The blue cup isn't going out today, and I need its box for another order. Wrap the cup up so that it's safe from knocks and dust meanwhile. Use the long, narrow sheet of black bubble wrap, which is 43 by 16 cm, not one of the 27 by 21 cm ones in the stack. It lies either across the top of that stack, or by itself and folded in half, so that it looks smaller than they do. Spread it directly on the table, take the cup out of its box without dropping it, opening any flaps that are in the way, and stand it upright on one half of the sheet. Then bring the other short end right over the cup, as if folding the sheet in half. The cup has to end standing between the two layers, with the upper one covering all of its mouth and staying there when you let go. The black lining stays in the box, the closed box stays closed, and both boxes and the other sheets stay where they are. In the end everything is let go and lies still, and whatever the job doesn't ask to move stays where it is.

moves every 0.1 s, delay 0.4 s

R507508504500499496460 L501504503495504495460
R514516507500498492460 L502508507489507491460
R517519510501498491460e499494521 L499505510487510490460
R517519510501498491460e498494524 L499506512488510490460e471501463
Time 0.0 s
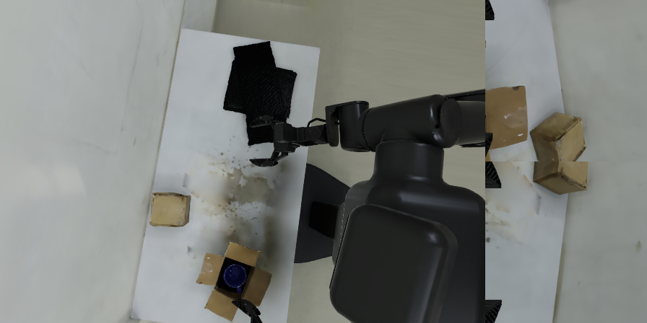C584 R502727287418557499497498600105e634657289 L485727153425556535540496592105e611659137

R518521510501498491461 L498505510487510490460e466503464
R517521510501498491471 L501507512487510490462
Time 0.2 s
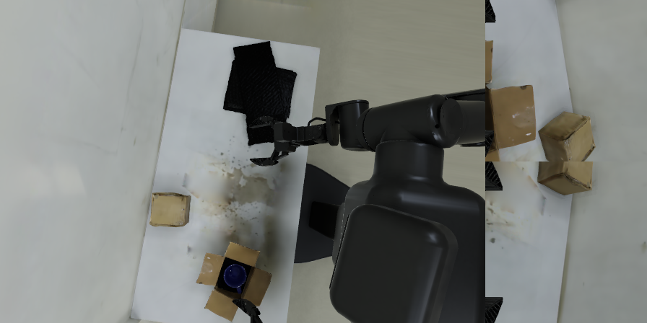C584 R505730288421561498496498600086e634656291 L486730153431564533544500590088e609659134

R518521509501498490484 L498505511488510491475
R516519510501498491494 L499506512488510490488
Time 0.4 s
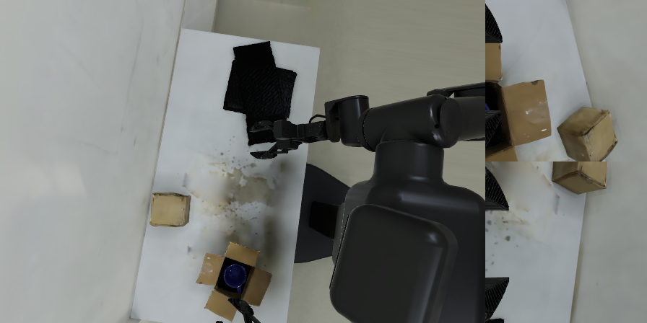C584 R507733290424565497495498600065e634656294 L486732155437571532548503588065e605660129

R515518510500498491500 L498505510487510490500
R516519511500498491500 L497505512487510490500
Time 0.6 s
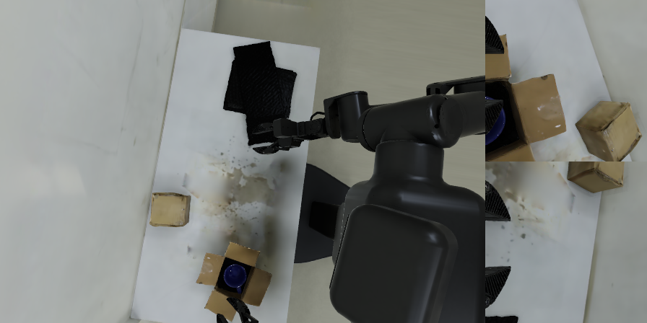C584 R511737291428570497494498600042e634655297 L487734156446579529554507584041e598660122

R515519511501498491500 L497506512488510490500
R516520510501498491500 L497506512488510490500
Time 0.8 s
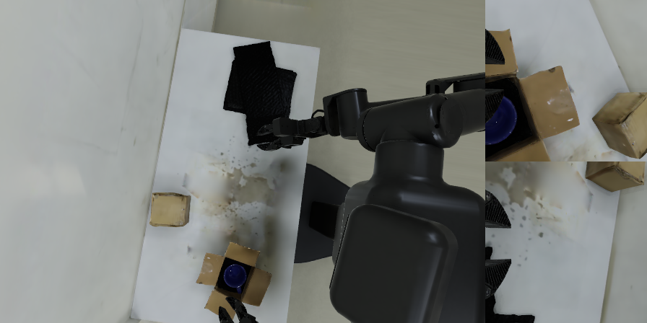C584 R515741293433575496492498600032e633655299 L487736158454585525560509579025e589662117

R514517509501498492500 L497506509488509491500
R512515508500499493500 L495504504488507492500
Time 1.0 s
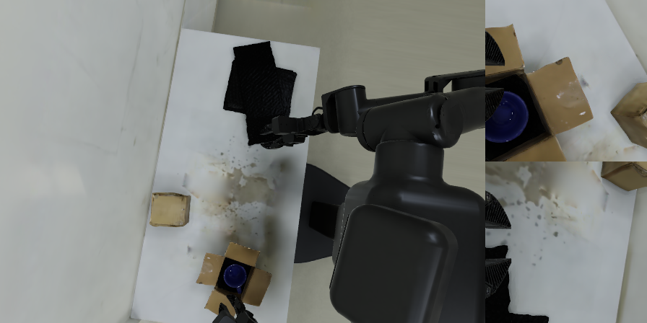C584 R519746295440580495490499599031e632655301 L488738159465592518567512573023e575666113

R508512507500499495500 L496502501488506492500e420471491
R504507505 L496498496490504494500e437473493
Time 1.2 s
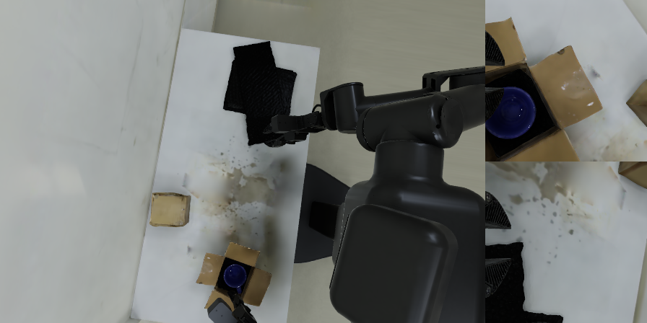C584 R523750297446584494488499599031e631656303 L489740162474595514574511567023e562667111

R504505504500499497500 L494497494491504495500e449479499
R505506503500499497500 L494500494492503496500e463487504
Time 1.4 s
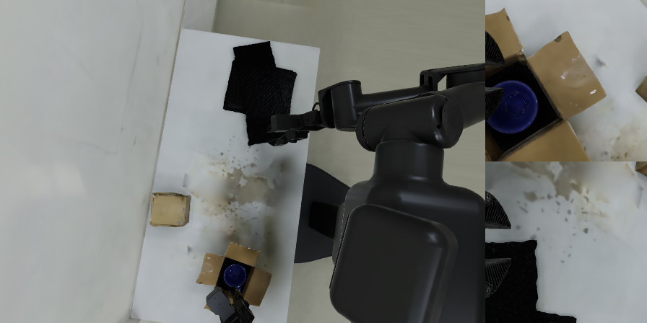C584 R526754299450586494487500599031e630657304 L489742165477597511577511563023e551665109

R503506504501500498500 L496502500495503497500
R504505503500500498500 L498502501496503497500
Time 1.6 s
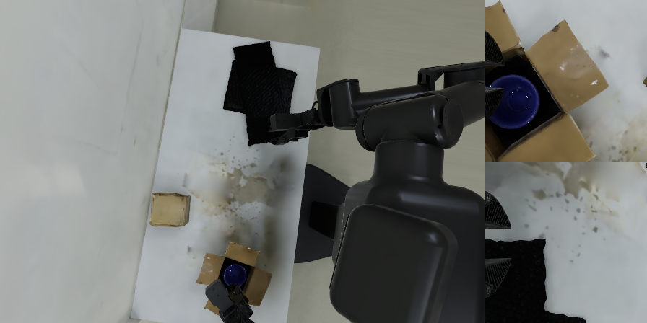C584 R526755300452587494487500599031e629657305 L489742166481598507579511560023e543662108

R504505502500499497500 L499502502497502497500
R503505502 L499502501497502497500
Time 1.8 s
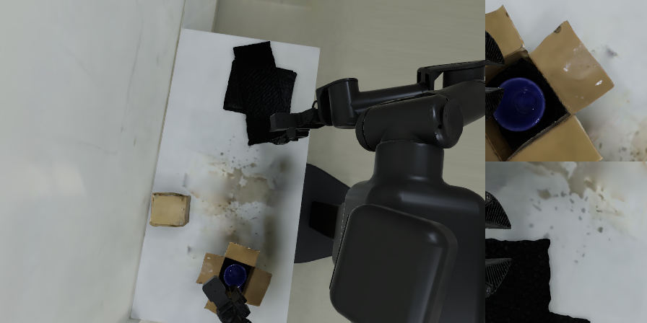C584 R528756300454588494486500599031e628657306 L489742165485599502581511558023e534658107

R502504502500500498500 L499502501497502498500
R503504501 L498501502497502499500
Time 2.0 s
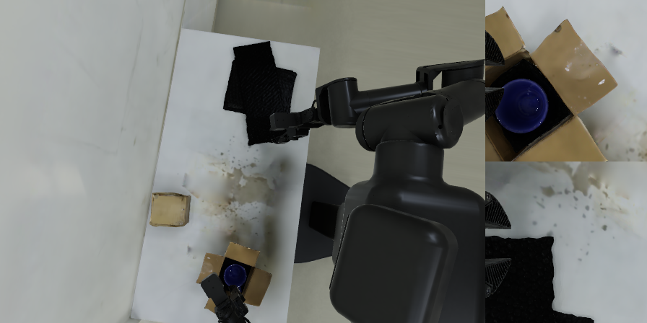C584 R529757301455589494486500599031e628657307 L488742165488599499582511556023e529657109

L499501501e490494502
Le495495499
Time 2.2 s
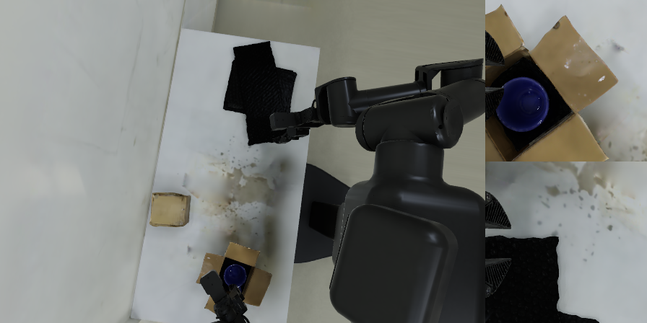C584 R529758301457590494486500599031e628658307 L489742165490599497583510555023e526657110

hold
hold
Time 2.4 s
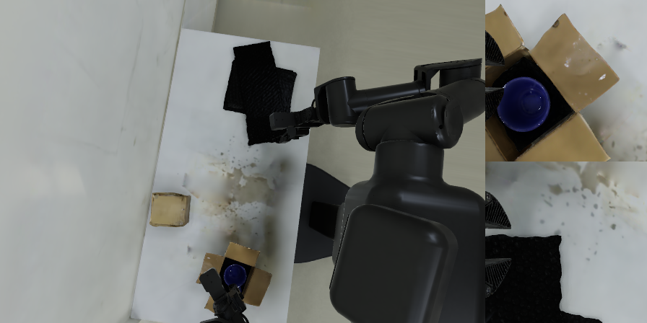C584 R530759302458591494486500599031e627658307 L488743165491599495584510553023e523656111

hold
R496514497500499500500
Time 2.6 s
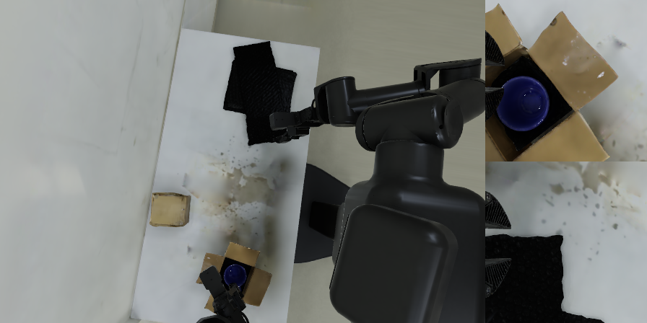C584 R530759302458591494486500599031e627658307 L488743165491599494584511553023e522655111

R493528495500498500500
R493532493
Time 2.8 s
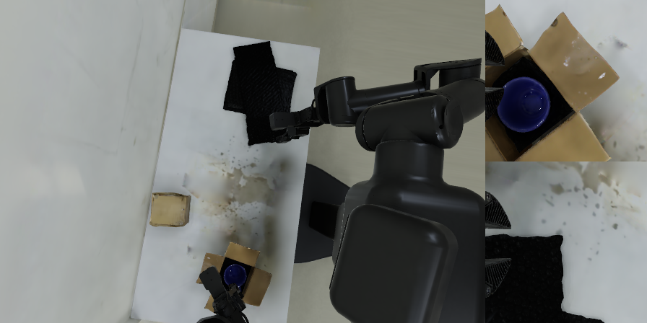C584 R530759302458591494486500599031e627658307 L488743165491599494584511553023e522655111

R495520495500498500500
R497516497
R498516498
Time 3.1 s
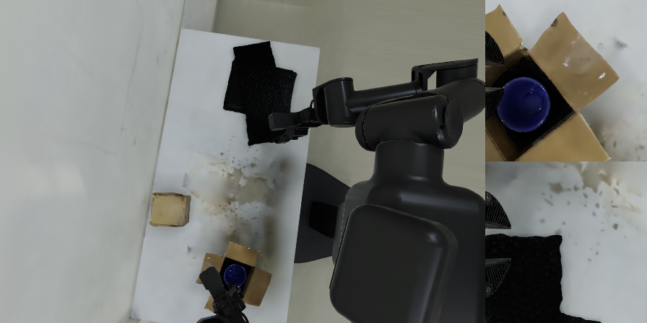C584 R529764301458591493485500599031e625661308 L488743165491599494584511553023e522655111

R499517498
R498514497
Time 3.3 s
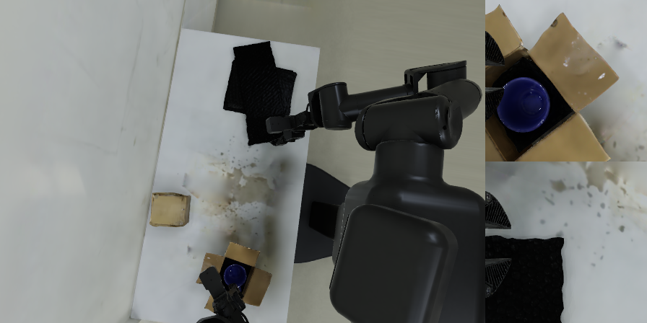C584 R528769300458591493484500599031e622663308 L488743165491599494584511553023e522655111

R499511497
R499509497
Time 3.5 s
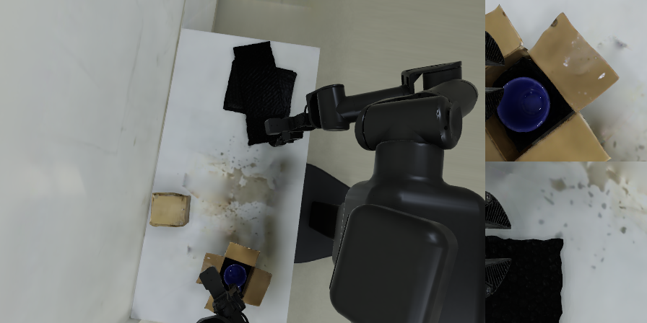C584 R527772300458591493483500599031e621664308 L488743165491599494584511553023e522655111

R499508498
R499508498
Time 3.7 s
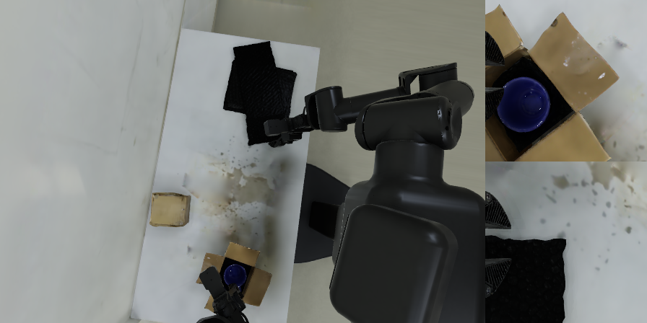C584 R527774300458591493483500599031e620665307 L488743165491599494584511553023e522655111

R499508498
R500507498500499500500
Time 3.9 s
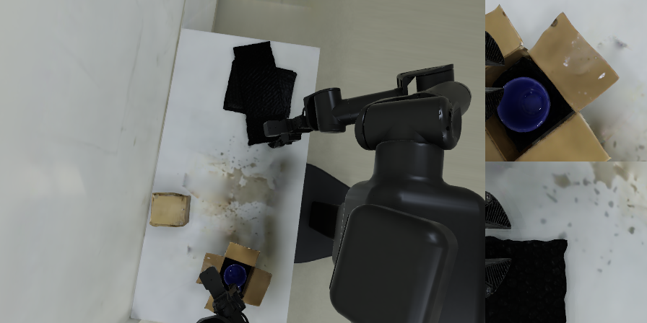C584 R527776300458591493483500599031e619666307 L488743165491599494584511553023e522655111

R500503499
hold
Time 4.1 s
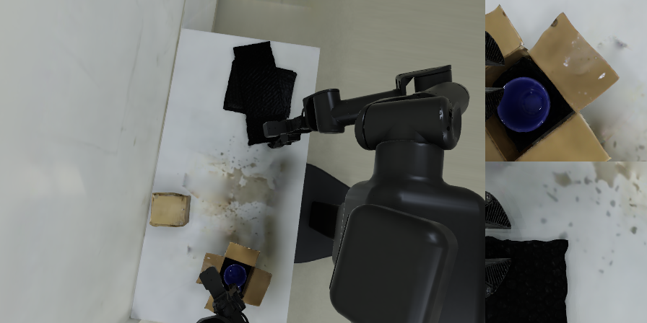C584 R526778299458591493483500599031e619667307 L488743165491599494584511553023e522655111

hold
hold
